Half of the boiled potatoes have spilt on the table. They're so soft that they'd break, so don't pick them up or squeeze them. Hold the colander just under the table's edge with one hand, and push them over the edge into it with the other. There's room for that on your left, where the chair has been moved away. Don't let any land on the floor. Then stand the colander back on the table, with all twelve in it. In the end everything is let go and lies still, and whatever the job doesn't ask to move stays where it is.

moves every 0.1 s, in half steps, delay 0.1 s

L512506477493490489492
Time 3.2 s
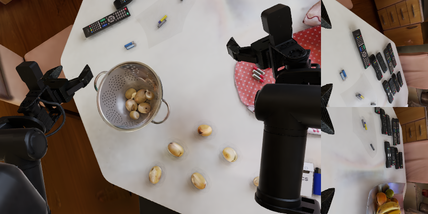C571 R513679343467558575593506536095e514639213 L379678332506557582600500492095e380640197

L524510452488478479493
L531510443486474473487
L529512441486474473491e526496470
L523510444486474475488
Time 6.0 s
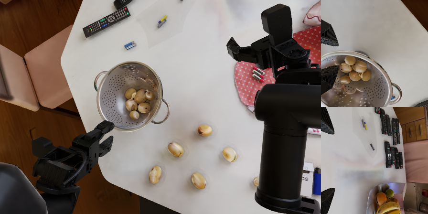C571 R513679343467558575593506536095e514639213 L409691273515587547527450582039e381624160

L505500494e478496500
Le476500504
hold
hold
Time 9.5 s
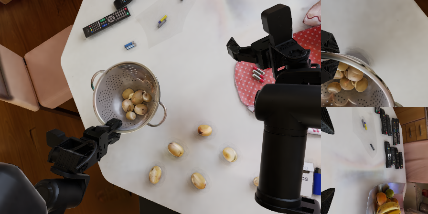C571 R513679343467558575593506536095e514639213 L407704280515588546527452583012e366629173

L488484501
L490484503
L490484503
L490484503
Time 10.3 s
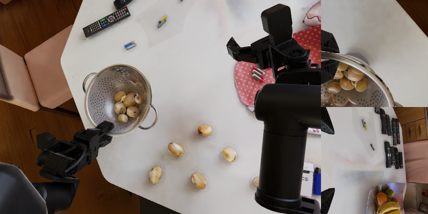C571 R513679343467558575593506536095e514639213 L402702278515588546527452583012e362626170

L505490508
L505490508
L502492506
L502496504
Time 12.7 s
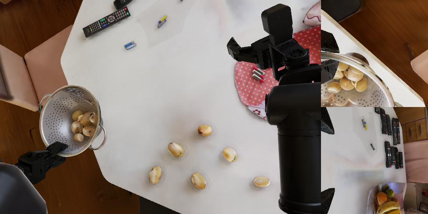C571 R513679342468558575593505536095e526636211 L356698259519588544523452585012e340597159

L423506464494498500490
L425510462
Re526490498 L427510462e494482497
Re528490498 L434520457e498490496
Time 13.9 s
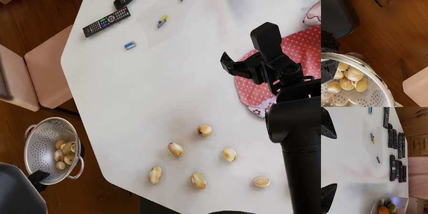C571 R504683330458560569587503550078e532631202 L332717235520589541523455586012e337594160

R463520441498484496487 L486558451
R461518439498482496489 L490560453
R463520439496482496492e528476470 L492560454
R461518439496482496487 L497562458
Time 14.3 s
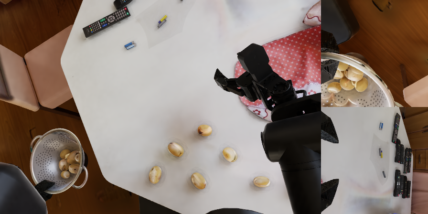C571 R497686318452562562580502560066e535628195 L330729226520589541523455586012e338599162

R463518439498482496490 L503564460
R461518439498484498492 L505562461498496498490
R463520437496484496487 L507564463
R461518437496482496489 L511566465
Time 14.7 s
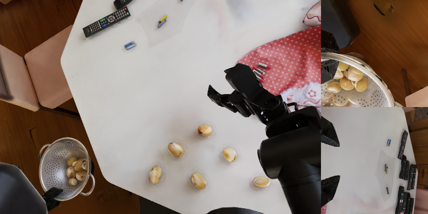C571 R489690307447564555572500569055e539624190 L331741218520589541522455587012e341607165

R461516439498482498492 L513564467
R461516439498482498487 L530548469
R460518435496482496489 L548534472
R461516441498484496492 L558526473
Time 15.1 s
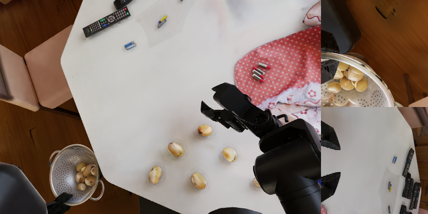C571 R482693295442567547563499578040e541620186 L338751213520589541522455587012e345613167

R461516441498484498488 L562514475
R461516439496484498490 L571502480
R465514443496484498492 L569498480
R475508464498490500500 L541500483e530498473
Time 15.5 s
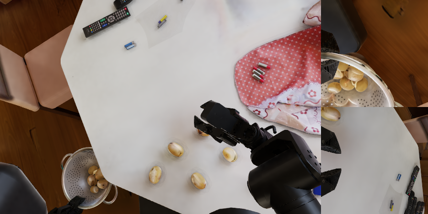C571 R474696284439569539553499585029e543618185 L351753210520589541521455587012e351614162

R481508469500492498500 L533500485e526500480
R481508469500492498500 L527498490
R479506470498492500500 L529498490
R484504477498494500500 L527498490
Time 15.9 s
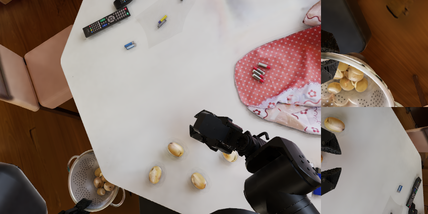C571 R471698278438570535548499588027e545616184 L357753208520589541521455587012e356613158

R488502481 L523500490
R491502483498496500500 L519500490
R491502485 L519500492
R491502487500496500500 L517500493
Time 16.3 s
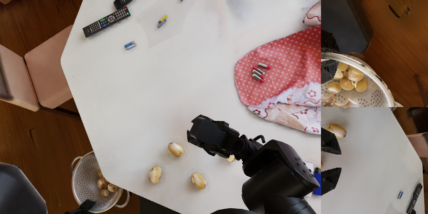C571 R469699275437570533545499589027e545616184 L361752208520589541521455587012e358613157

R491504487 L517500491
R493504487500498500500 L515500491
R495502490 L511500493
R498500496 L505500494
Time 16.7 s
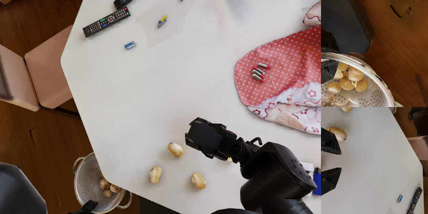C571 R467699273437571532544499590027e545616184 L364752207520589541521455587012e359613156

L502500496
L502500496
L502500496
L502500496
L502500496
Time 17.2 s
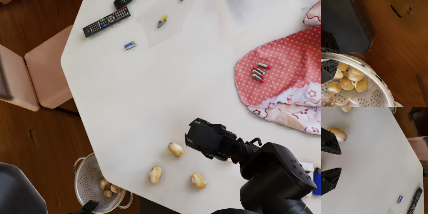C571 R467699273437570532544499590027e546616184 L364752207520589541521456587012e359613156

hold
hold
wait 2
R494500499500498502500e502502504
R476498498500496504500e503506514
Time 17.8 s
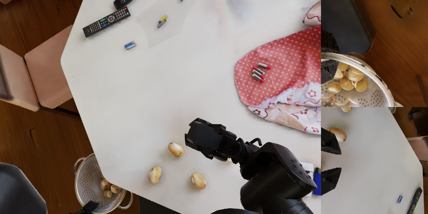C571 R467699273436570531543499590027e546616185 L364752207520589541521456587012e359613156

R452496498500494506500e504512526
R431494496503490508500e505518538
R417494489503486508500e506520548
R408496480503484508500e507520556
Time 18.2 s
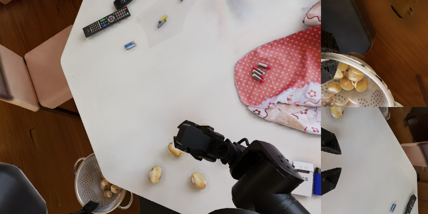C571 R454698271431567528538501593027e547618191 L364752207520589541521456587012e359613156

R409498469503482508500e509518563
R418506457500480506500e512514569
R432512449500480502500e512510571
R449520442502480498500e512506571
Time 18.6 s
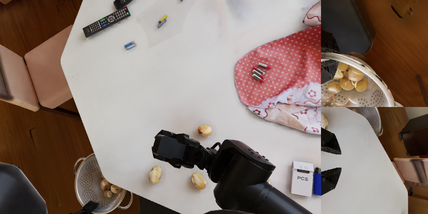C571 R436699261425563519526503596027e549621203 L364752207520589541521456587012e359613156

R469530438501480494500e514500571
R491538437499482490500e516494569
R511544441499484488500e515490565
R528546448501484486500e515486559
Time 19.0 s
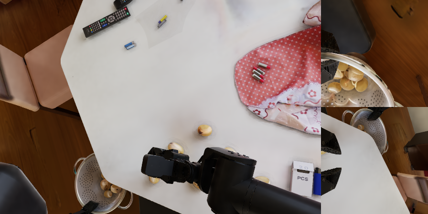C571 R433706247427568509515503599027e552620216 L364752207520589541521456587012e359613156

R541546456501486484500e514484551
R545542466501490484500e514484543
R544536474503492488500e511486533
R537526483503494490500e508488523
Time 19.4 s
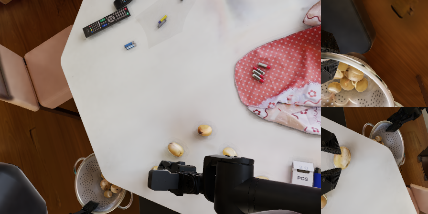C571 R442716237434575504507501600027e554618225 L364752207520589541521456587012e359613156

R523516492501498494500e505492516
R508506501e503496508
R502502506
R500500506
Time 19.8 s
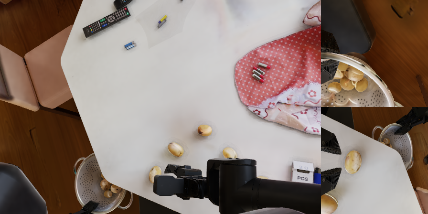C571 R444717236436577504507501600027e555616227 L364752207520589541521456587012e359613156

R500500504
R498500504
R498500504
hold
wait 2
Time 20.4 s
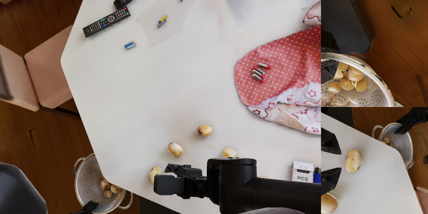C571 R444717237436577504507501600027e554617227 L364752207520589541521456587012e359613156

hold
R490520501
R484542501
R480552500
R478552500
R456530500
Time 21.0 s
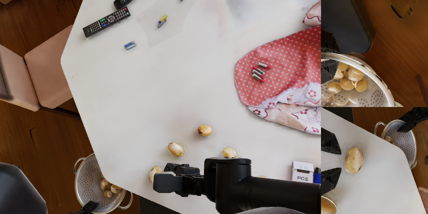C571 R440727237436577504507501600027e548623227 L364752207520589541521456587012e359613156

R434510501
R438496503
R440496505
R436500505
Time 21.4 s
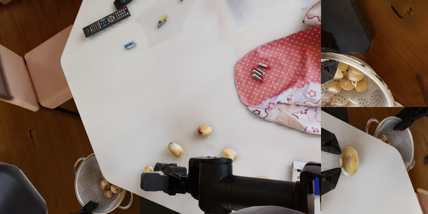C571 R430728238436577504507501600027e540628227 L364752207520589541521456587012e359613156

R438496505
R438496505
R436502505
R440498503
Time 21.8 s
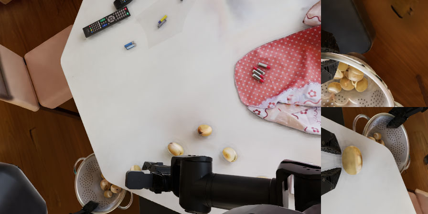C571 R417728239436577504507501600027e531633228 L364752207520589541521456587012e359613156

R440498503
R434500503
R440496503
R440496503
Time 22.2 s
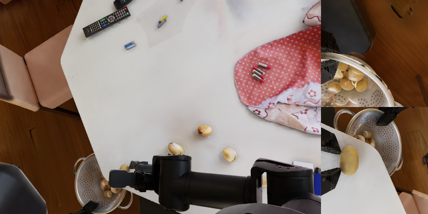C571 R404727239435576504507501600027e520637229 L364752207520589541521456587012e359613156

R436502505
R442496505
R440496503
R434502503500498500500
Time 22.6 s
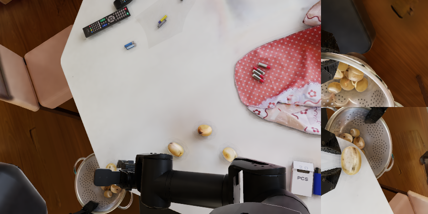C571 R394728240436577504507501600027e510639230 L364752207520589541521456587012e359613156

R440496503
R440494505501498512500
R434498505504498520500
R456506502503500512500
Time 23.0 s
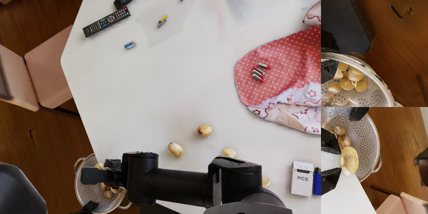C571 R380727241429571504505500600027e501639230 L364752207520589541521456587012e359613156

R468504499503498518500
R466500501507496532500
R522484496503496516511
R570458492500498500511
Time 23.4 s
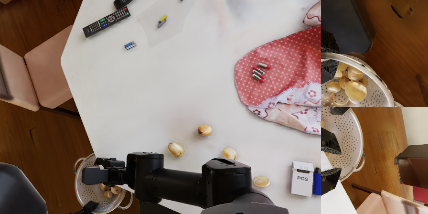C571 R376725242420560504504497600029e502639230 L364752207520589541521456587012e359613156

R576450502500498500508
R579472507
R569480512500498496500
R570490516500496494490e560480525
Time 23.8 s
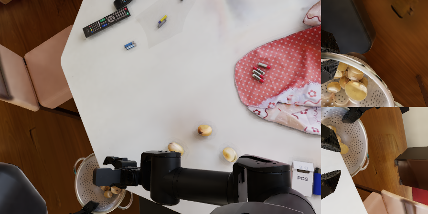C571 R390717242420560503502498600037e517637232 L364752207520589541521456587012e359613156

R572496524501494494490e557476529
R574504524501494492492
R572504522501494492500
R572502522501494494500
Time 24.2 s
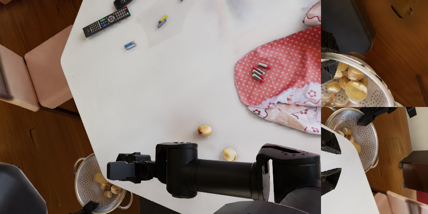C571 R403716246423563499497498600028e528632236 L364752207520589541521456587012e359613156

R572504524501494494500
R572502522499494492500
R572500524499494492500
R570500526501494494500
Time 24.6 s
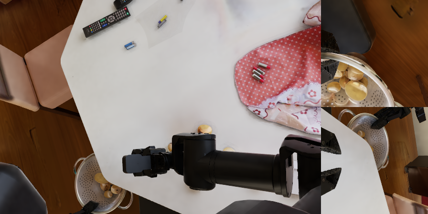C571 R417717249426567495492499600028e538627239 L364752207520589541521456587012e359613156

R572502526501494494500
R574502526501494494500
R570500524501496494500
R570500524501496494500
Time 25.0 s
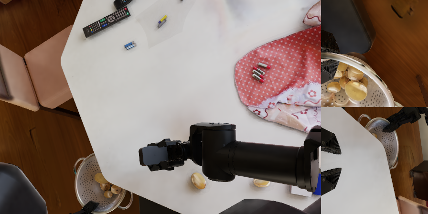C571 R431717253429570492487499599028e546621240 L364752207520589541521456587012e359613156

R570500524501494494500
R572502526501494492500
R572500526501494492500
R570498526501494494500
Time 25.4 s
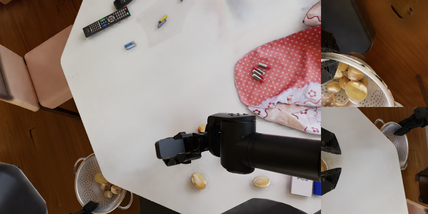C571 R445717256433573488482500598028e552615241 L364752207520589541521456587012e359613156

R564500525501496494500
R544502518
R535500515502498496500
R535500511500496498500
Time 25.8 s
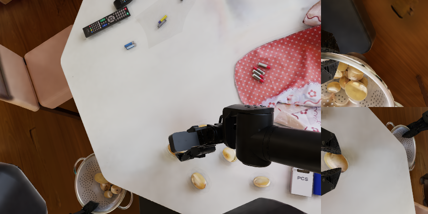C571 R454717259435575486480501598028e556610242 L364752206520589541521456587012e359613156

R537502515500498496500
R531502513
R523500512502498498500
R521500508
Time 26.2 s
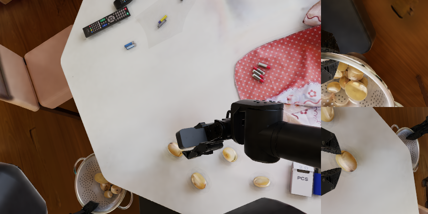C571 R459717261436576485478501597028e558608242 L364752206520589541521456587012e359613156

R519502508
R519502506500498498500
R519500506
R515500509
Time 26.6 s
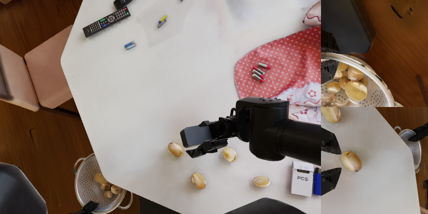C571 R462717262437576484476501597028e558607242 L364752206520589541521456587012e359613156

R510502505
R506500503
R504500504
R502500504
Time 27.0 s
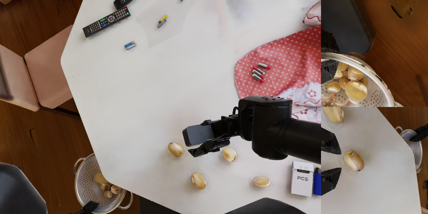C571 R464718263437576484477501597028e557608242 L364752206520589541521456587012e359613156

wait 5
R494520497
R486542495
R477552486
R476552482
R456532478
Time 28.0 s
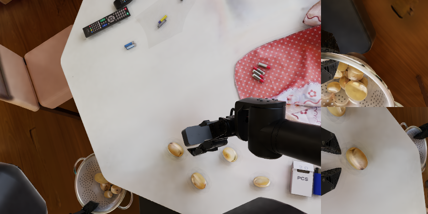C571 R461726263437577485477500597028e554612243 L364752206520589541521456587012e359613156

R434512475
R440498477
R438496477
R434500475
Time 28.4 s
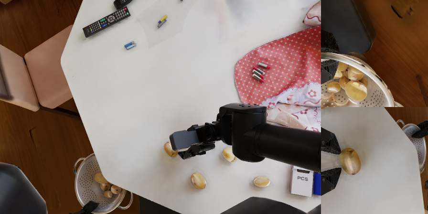C571 R451728260438577485477501597028e548617244 L364752206520589541521456587012e359613156

R438496475
R440498475
R434502477
R440496475
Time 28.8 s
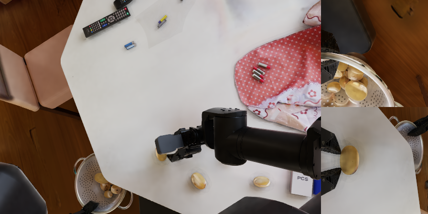C571 R438728257438577485477501597028e541622244 L364752206520589541521456587012e359613156

R440494475
R434500475
R440496477
R440498477
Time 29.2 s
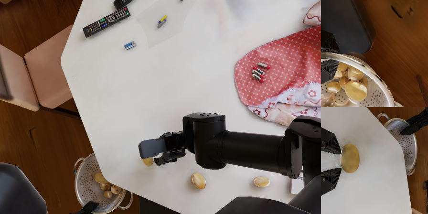C571 R426727254437576485477501597028e534626245 L364752206520589541521456587012e359613156

R436504477
R442498477
R442498477
R438502477
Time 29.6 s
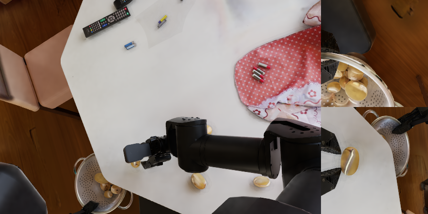C571 R417728252438577485477501597028e527630245 L364752206520589541521456587012e359613156

R442496475
R442498477
R436504477
R442498477
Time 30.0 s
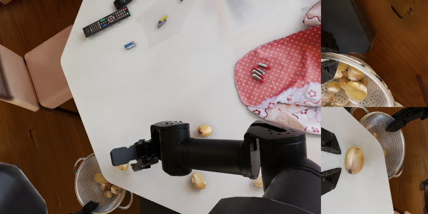C571 R405728249438577485477501597028e518633245 L364752206520589541521456587012e359613156

R442496477
R438502477
R444498477
R442498477
